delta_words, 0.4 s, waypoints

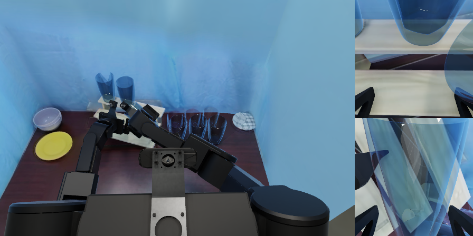R -119 781 656, 0 78 63, 63 -49 60, 80. L -235 821 703, 24 53 82, 96 0 -29, 94. Camera 908, 2 75 66, 100 -2 0

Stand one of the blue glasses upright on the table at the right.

R right 1 down 10 away 11 tipright 1 open 1 L open 1
